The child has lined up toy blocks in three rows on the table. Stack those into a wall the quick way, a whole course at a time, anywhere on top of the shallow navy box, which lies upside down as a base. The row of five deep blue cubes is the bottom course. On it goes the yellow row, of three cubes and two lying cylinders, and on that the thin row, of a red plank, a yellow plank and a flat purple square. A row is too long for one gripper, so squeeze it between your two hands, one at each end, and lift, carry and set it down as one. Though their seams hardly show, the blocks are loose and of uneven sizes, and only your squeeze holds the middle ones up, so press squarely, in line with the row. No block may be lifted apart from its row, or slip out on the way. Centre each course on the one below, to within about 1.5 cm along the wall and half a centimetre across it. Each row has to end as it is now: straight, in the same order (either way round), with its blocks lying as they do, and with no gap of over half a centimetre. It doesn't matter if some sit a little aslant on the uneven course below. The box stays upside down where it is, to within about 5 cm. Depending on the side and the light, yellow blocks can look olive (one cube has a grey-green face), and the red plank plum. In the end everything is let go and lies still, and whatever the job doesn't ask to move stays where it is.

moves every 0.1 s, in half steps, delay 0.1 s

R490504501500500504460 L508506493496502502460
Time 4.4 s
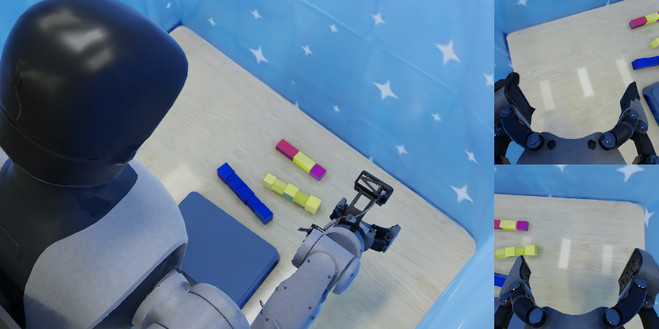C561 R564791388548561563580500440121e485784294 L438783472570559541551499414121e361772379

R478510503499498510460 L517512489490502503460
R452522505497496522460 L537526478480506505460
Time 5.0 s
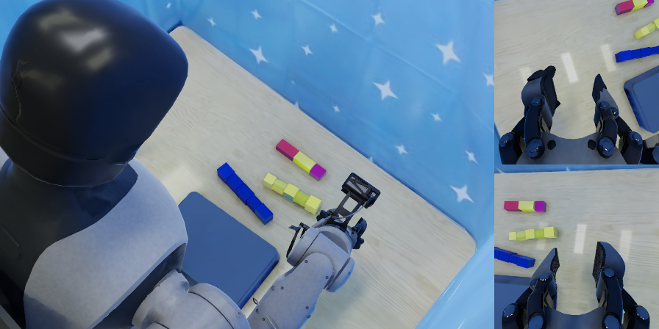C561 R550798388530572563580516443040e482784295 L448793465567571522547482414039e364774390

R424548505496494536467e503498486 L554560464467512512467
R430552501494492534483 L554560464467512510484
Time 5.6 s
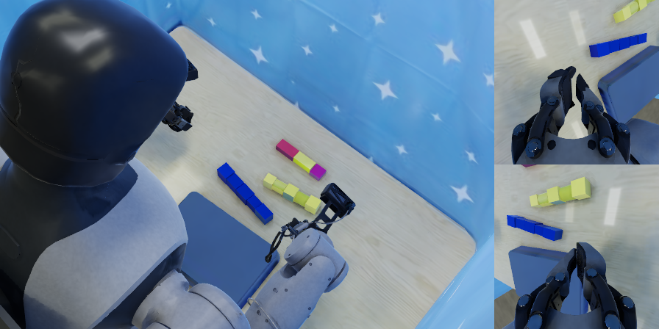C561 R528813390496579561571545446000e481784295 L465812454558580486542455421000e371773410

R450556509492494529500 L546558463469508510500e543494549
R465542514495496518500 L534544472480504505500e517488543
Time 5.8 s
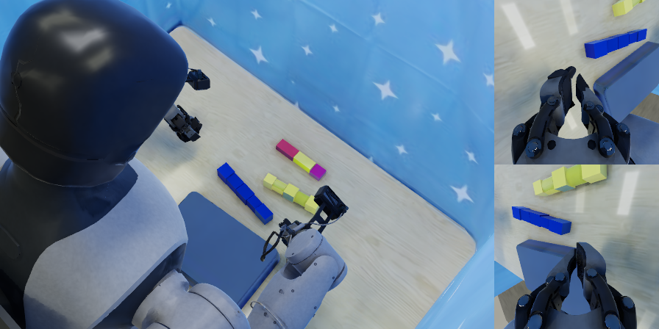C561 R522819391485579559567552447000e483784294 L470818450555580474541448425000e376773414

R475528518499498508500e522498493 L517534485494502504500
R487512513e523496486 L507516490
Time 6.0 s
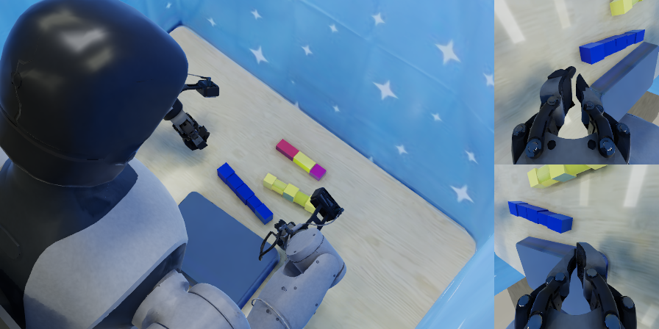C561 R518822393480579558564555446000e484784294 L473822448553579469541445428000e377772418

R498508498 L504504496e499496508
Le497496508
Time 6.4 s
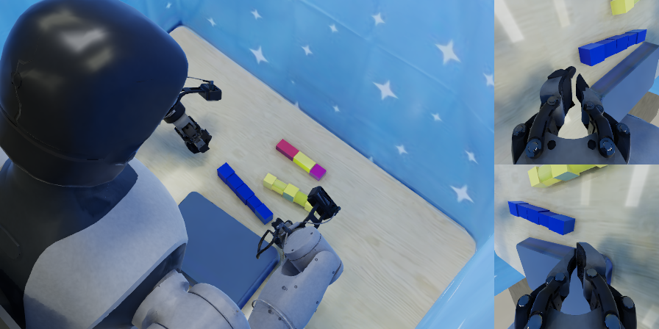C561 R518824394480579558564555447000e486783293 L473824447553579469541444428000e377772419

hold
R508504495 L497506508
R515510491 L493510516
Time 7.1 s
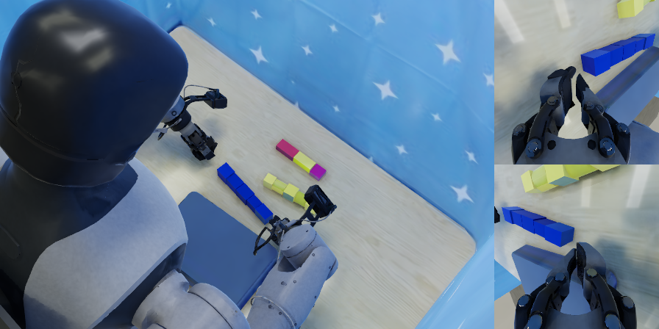C561 R516830399480579558564555446000e488783295 L477831444553579469541445428000e379772420

R477520524 L522518471
R479504521 L517506477
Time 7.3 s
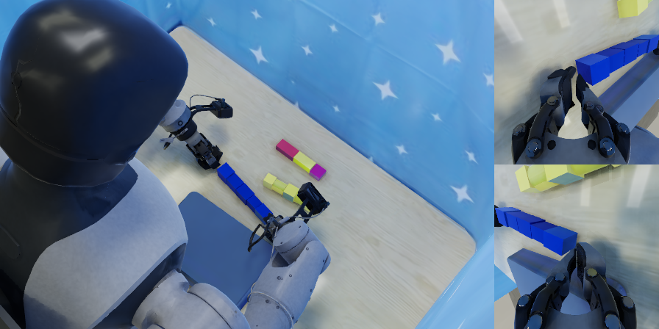C561 R513834402480579558564555447000e488784296 L480834440552579469541444428000e381773418

R485498521 L515500483
R485498519 L517498481e502498504
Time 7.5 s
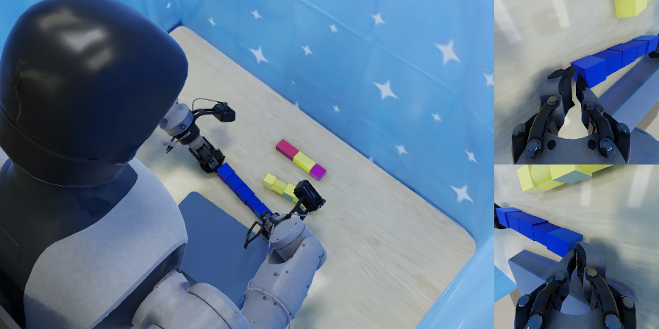C561 R511834404480579557564555446000e488784297 L482834439552579469541444428000e382773418

R491494513 L511492487e499496510
R487488509 L507486488
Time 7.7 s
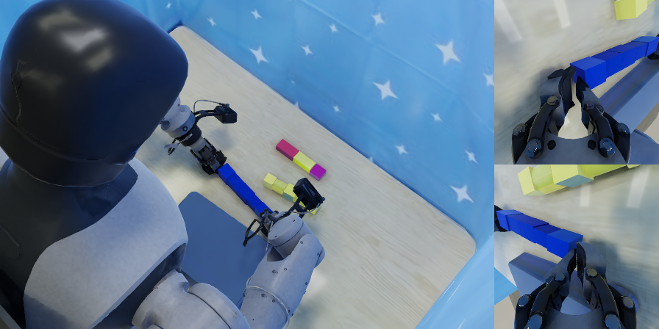C561 R511835404481580557564554446000e488784298 L482835438552580470543445428000e382773418

R484466505e514498493 L505466484
R484446503502496502500e519496489 L501448478498500498500
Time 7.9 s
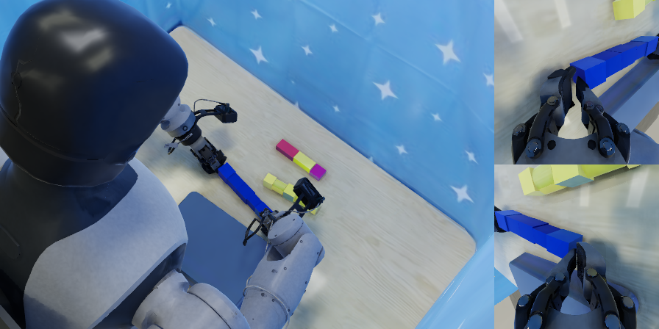C561 R511833404481580557564554445000e488784298 L482833438552580470543446428000e381773419

R479434483504486502500 L487436453498492496500
R470428468504478502500 L471432428498486496500
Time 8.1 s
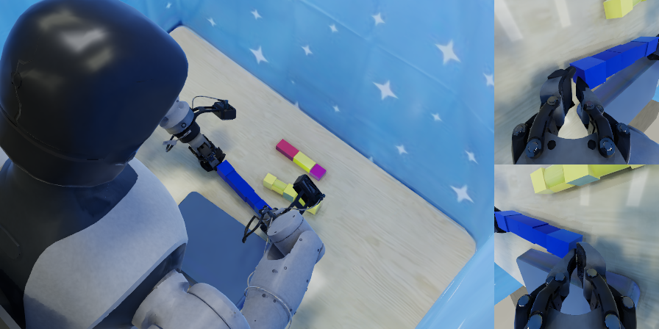C561 R511828403480580556565554446000e490783296 L481828437552581471545446429000e378772418

R463446450502478502500 L460448404498484496500
R458462443504478502500e530480432 L455462397498484496500e416486439
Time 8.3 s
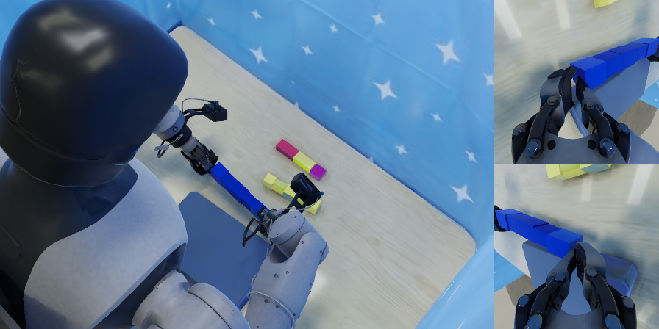C561 R509822399476580555568554451000e493782293 L477822430554581475550446432000e371772413

R452482433502478502500e531472422 L453480393498486496500e420480433
R451496429500478500500 L455490393498488496500
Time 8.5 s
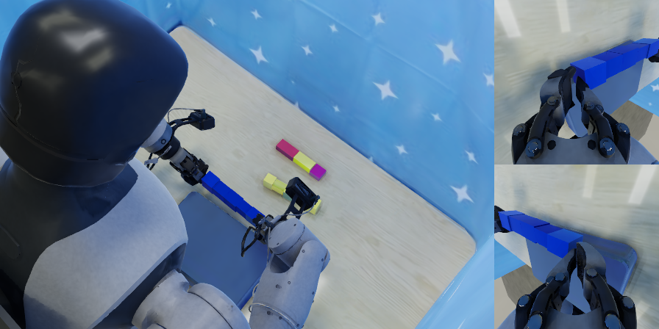C561 R506819393473579554571554456000e495780286 L472820422556580480555446436000e362770407

R456504445500486502500 L467500416496494498500
R466504464500494504500e509478455 L482500441
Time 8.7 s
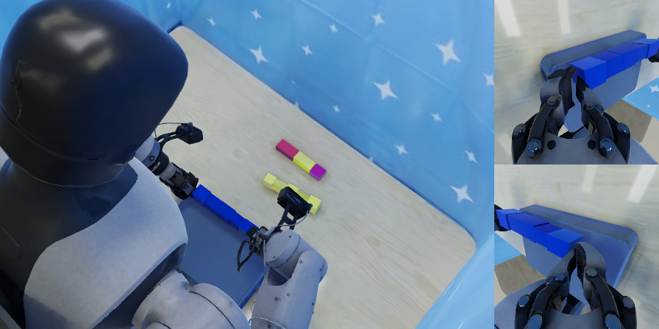C561 R502819386470580552575554460000e497778279 L467820413557580483557446438000e356768401

R475500486502496504500e514484475 L496496468
R482498493 L503494478
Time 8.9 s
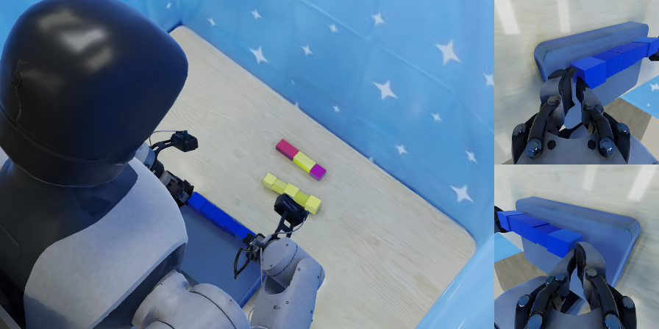C561 R501820383470580552574554461000e497776276 L465820410557580483558446439000e354767398

R484494501 L507492486
R484494503 L507492488
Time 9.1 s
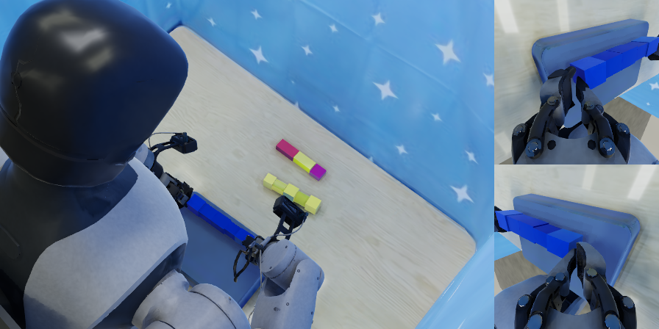C561 R501820382470580552575554461000e498775274 L465821409557580483558446439000e353767398

R484494503 L507492488
R484494503 L507492488
R484492503 L507492488
R484492505 L507492488
R484494505 L507492488
R484494503 L507492488
R484494503 L507492488
R484494503 L507492488
R484494503 L507492488
R484500503 L507498488
R484506503 L507504488
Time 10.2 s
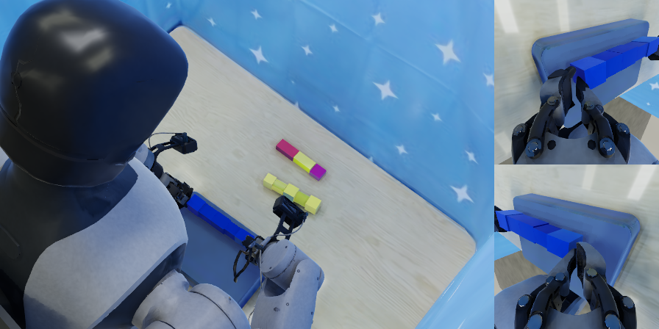C561 R501820382470580552575553461000e498775274 L465821409557580483558446439000e353767398

R484512503 L505510488
R484514503e512496497 L505512488
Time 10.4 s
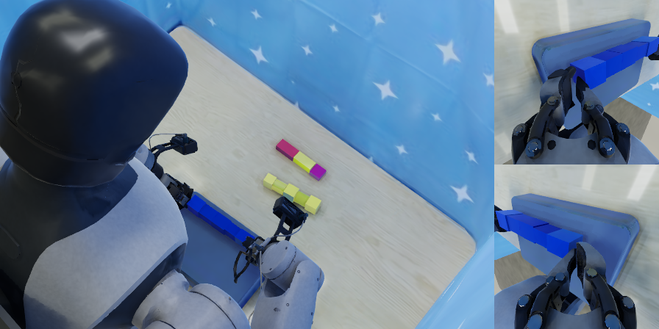C561 R501821382470580552575553461000e498775274 L465822409557580483557446439000e353767397

R482510503e516494497 L505508488
R484504501 L507502486
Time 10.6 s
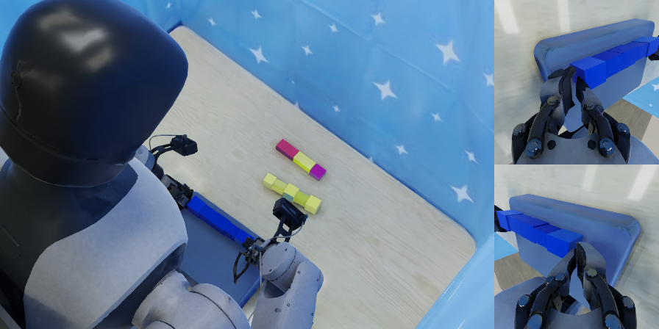C561 R501823383470580552575554461000e499775274 L465824409557580483558446439000e353767397

R492502501 L503500492
R498502498 L500500498
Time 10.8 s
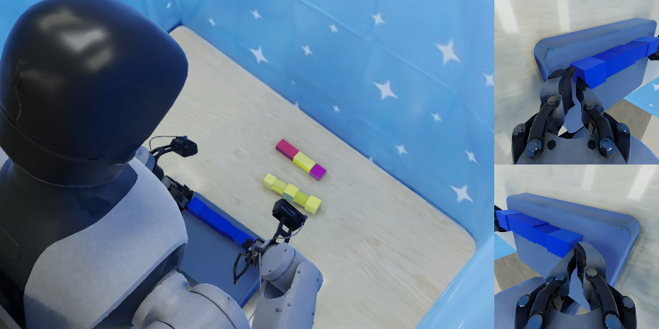C561 R501824382469580552575554461000e500774273 L465824409557580483558446439000e354767397

R504500496 L494500502
R508500493 L490500507
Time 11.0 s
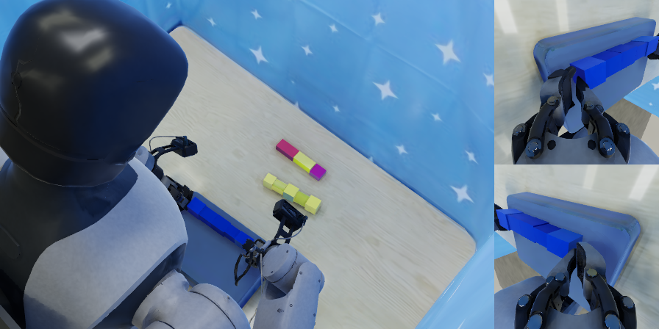C561 R501824382468579552575555462000e500774273 L465824409558580482557445439000e353767397

R529494488 L483496521
R549490481e533482488 L478490533
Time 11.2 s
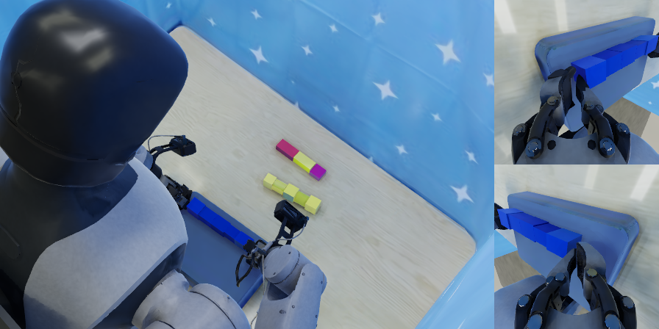C561 R502824381467579552574556463000e501774273 L464824410558579481556444439000e352766397

R584490499506498494500e544484499 L505490546508498495500
R609496517513496487500 L536492554515496489500
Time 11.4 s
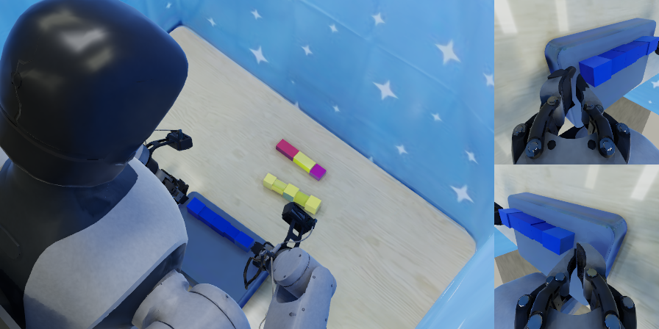C561 R507823380467578553575556464000e504772272 L462823414558579482556445438000e352766399

R613500541517498485500 L568498554517494487500
R608506555517496485500 L587506544517494487500
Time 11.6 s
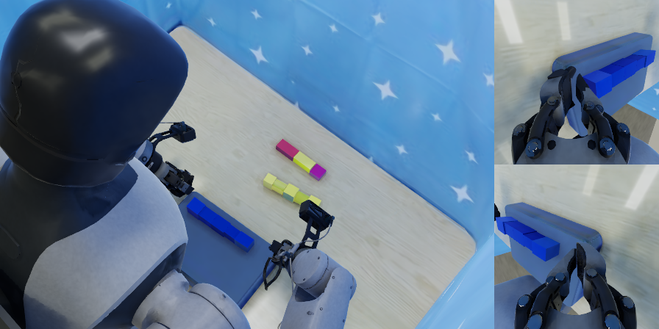C561 R518822383469577556578554468000e508772274 L467823420562578488555446436000e354767400

R601508568519494487500 L601506542519494485500
R595508572521496487500 L605508543519494485500e580538497
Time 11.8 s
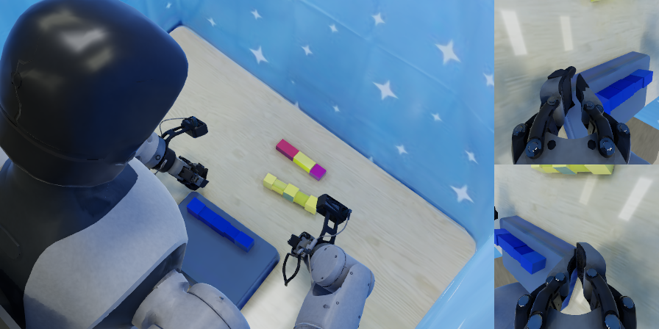C561 R528823389472574561581552474000e512772279 L476824425566575495554448434000e361771400

R587508573521496487500 L603506543519494485500e582534497
R581506571519496487500 L599504544517494487500
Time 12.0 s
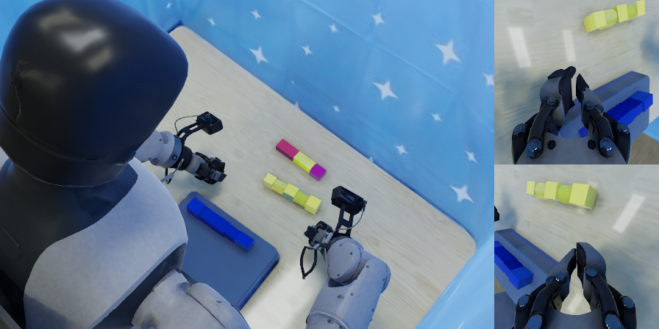C561 R538824396475571566584549480000e515773286 L487825430570572502553450431000e369775400

R559504552512498493500 L570504532511498491500
R538500534 L547500521504500496500
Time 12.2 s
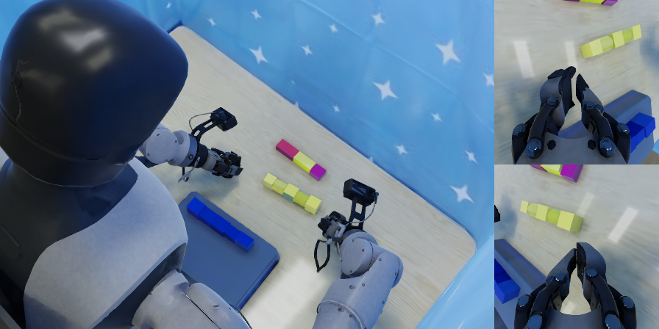C561 R546825402477568570587547484000e517773292 L496825434573568507552452429000e376777401

R515500517 L521500511
R503498508 L508498503
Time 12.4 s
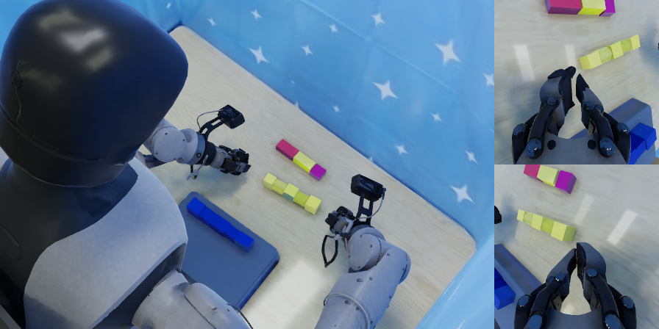C561 R549825404477567571587547484000e519773295 L500825436573568508552452429000e379778402

R496500502
hold
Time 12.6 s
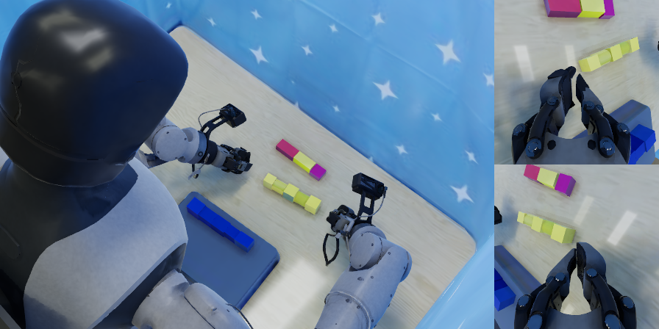C561 R549825405477567571587547484000e519773296 L500825436573568508552452429000e380778402

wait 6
Re479514515
Re456528531
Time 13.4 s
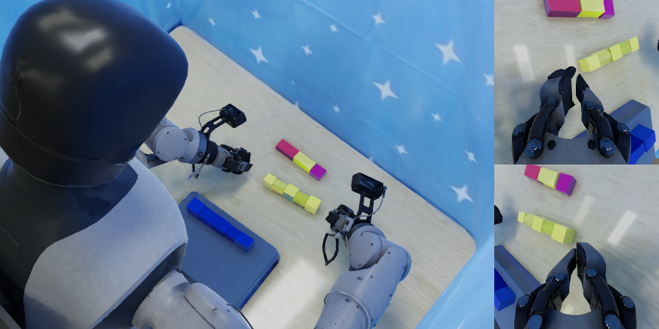C561 R549825405477567570587547484000e518774297 L500825436573568508552452429000e380778402

R498498506e447532542
hold
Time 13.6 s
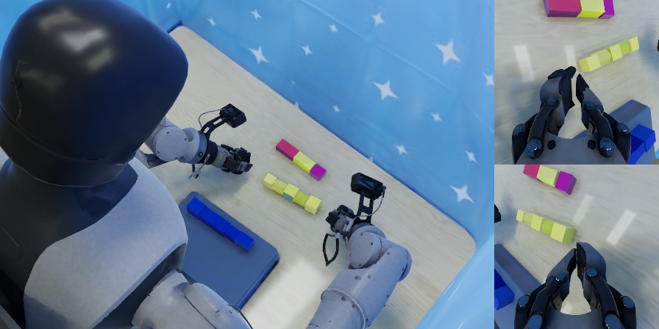C561 R549825405477567570587546485000e515776299 L500825436573568508552452429000e380778402

hold
R503506492
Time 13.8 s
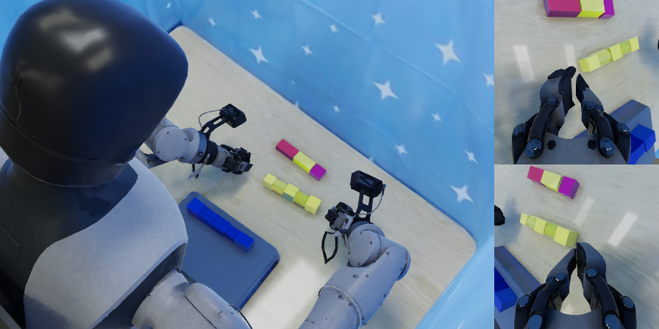C561 R549824406476566571587547485000e513777301 L500825436573568508552452429000e380778402

R503504492
R500504496
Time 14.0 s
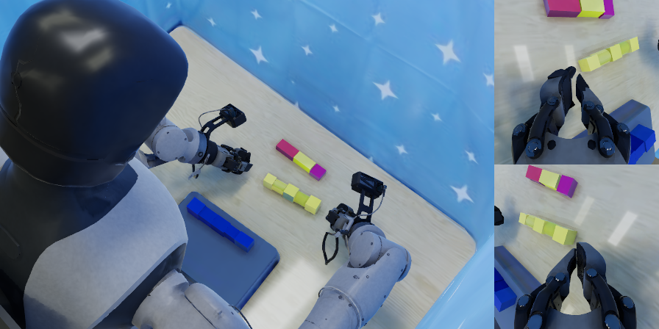C561 R549825405477567571587547484000e512778301 L500825436573568508552452429000e380778402

hold
hold
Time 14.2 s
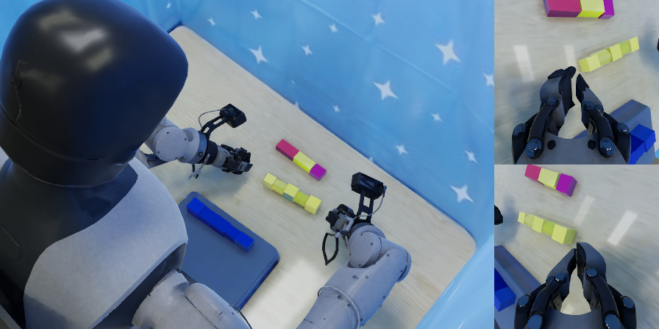C561 R549825405477567571587547484000e511778302 L500825436573568508552452429000e380778402

hold
hold
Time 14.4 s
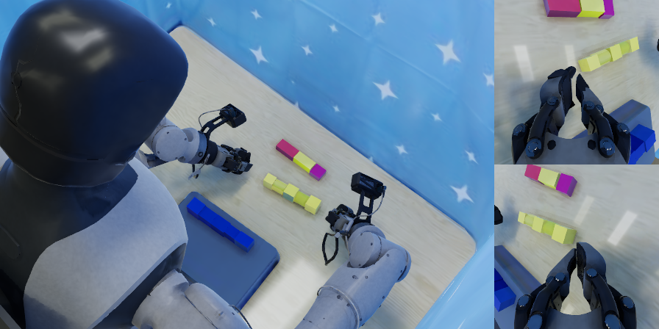C561 R549825405477567571587547484000e511778302 L500825436573568508552452429000e380778402

hold
R502508504 L502508502
R502518506 L504518504
